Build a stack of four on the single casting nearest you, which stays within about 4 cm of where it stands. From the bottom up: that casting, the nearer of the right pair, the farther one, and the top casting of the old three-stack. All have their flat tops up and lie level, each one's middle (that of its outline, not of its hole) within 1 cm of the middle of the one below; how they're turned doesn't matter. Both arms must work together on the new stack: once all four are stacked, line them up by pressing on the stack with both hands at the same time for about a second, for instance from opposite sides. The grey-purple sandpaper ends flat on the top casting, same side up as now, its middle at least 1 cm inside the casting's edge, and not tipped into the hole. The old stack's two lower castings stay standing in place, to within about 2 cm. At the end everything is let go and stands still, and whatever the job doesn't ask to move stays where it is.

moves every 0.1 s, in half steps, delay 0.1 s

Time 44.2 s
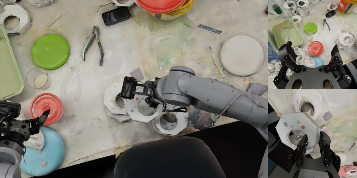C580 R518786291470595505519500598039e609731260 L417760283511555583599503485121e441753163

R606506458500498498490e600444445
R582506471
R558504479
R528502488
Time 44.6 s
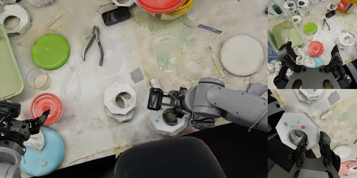C580 R535787284470595505518500598039e625724251 L417760283511555583599503485121e441753163

R511500498
hold
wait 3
R500504498
R502514498
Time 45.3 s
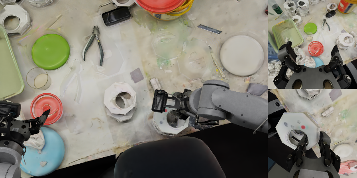C580 R536787284470595505518500598039e627723249 L417760283511555583599503485121e441753163

R505520497
R507522497
R504518499
R504516501
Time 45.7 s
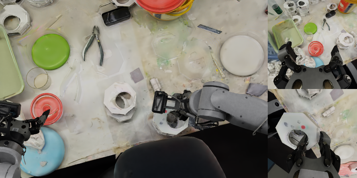C580 R536791283470595505518500598039e627723248 L417760283511555583599503485121e441753163

R502510500
R500504498
hold
hold
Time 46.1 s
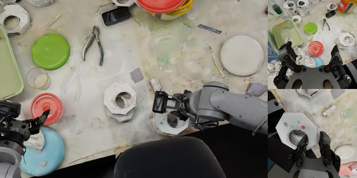C580 R537792284470595505518500598039e627724248 L417760283511555583599503485121e441753163

R498502500500500500522 L518506499500504500460
R498502500500500500522 L535514499500510500460
R500482500500500500518 L569526497498520500460
R500464500 L592536497498528500460
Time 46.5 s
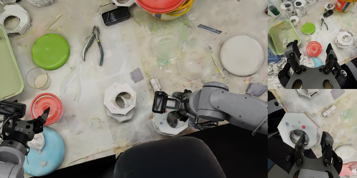C580 R536791283470595505518501598059e628722247 L424763282517555582597503477078e442753162

R515432494503500509500 L614542496498538498460
R531414485506500515500 L623550493496544499460
R574442465509502530500 L625550494496550499460e449490502
R602476446511502544500 L625548494498554500465e427490515
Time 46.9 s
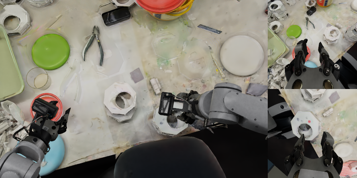C580 R539776279454589508515500599059e636712239 L449771282542555572586502448019e440752162

R621540441507506544500 L623550491498556502481
R607578440506504550500e521392408 L623550493496556501500
R581606448503502547500e505466468 L622546495496554499500e438504573
R560622457503502545500e499524508 L622546497498554500500e440504585
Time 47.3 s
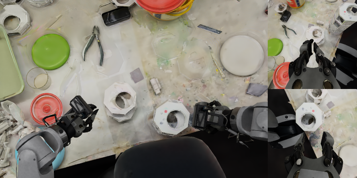C580 R553784273430570515517497598059e645696221 L474781280567556549558501419000e430753172

R538608466499500530500 L621552493497554504500
R518582477497500516500 L622548495498550502500
R501536494499500508500 L610538497500538500500e504512588
R500512498 L595532499500530500500e498504577
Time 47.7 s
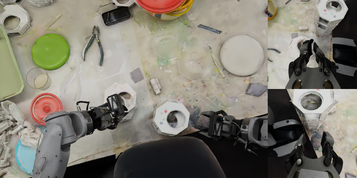C580 R558799269420558515518499598059e644700223 L499791279579557523528500404000e426755188

L565528496500522502500
L549518500500514500500
L526508500500506500500e494496525
L510500500e486494514
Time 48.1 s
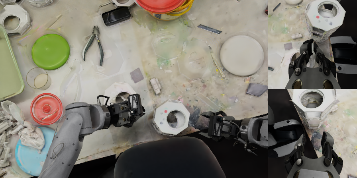C580 R558800269420558515518500598059e644701223 L509795278581558514517500401000e426756197

hold
hold
hold
hold
R489500502500500500460 L504504501
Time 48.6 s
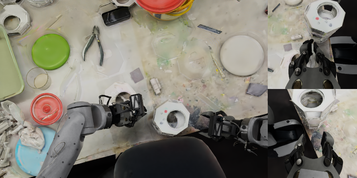C580 R558800269420558515518499598059e644702224 L509795278580558513516500401000e425755199

R481500503500500500460 L508508499
R471498503500500500460 L523514496e485492516
R467498505500500500473 L534518493e485492520
R467498505502500502487 L524522490
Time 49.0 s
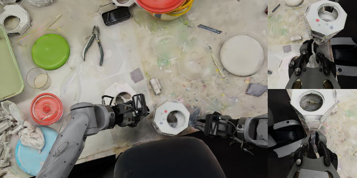C580 R554800270420558515518500598000e643703225 L513797278580558514517500401000e424755200

R471498505 L519516493
R477500502 L519506497e485490520
R481498503 L517500497e476486524
R486498502 L509502495
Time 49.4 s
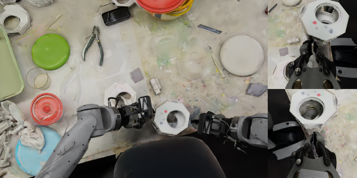C580 R549800271420558515518499598000e643706226 L516799277580558514517500401000e423754203

R488498502 L511500498
R492500501 L507500497
R496498499 L507500497e490494511
R496498499 L507498497e490494511
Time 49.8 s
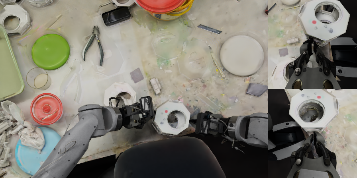C580 R548800271420558515518499598000e643707226 L517799277580558514518500402000e421753205

R496498499 L505498495
R496498499 L505498495
R496498499 L505498495
R496498499 L505498495
R496498499 L505498495
R496498499 L507498497
R496498499 L507498497
R496498499 L505498495
R496498499 L505498495
R496498499 L507498497
R496498499 L507498497
R496498499 L505498495
R496498499 L505498495
R517498495500500500540 L486486500498502498540
R540498490500500500540 L467472505498502498540
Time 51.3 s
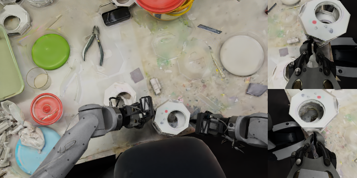C580 R548799271419557515518499598010e643705226 L517798276581558512516499401010e419751207

R566490507498508498540 L450468536498496510540
R581480527497516493540 L446470558496492522540e470468550
R581456562497534493527 L463474579493488533528e493470582
R575438589497548493513 L474486587491488545514
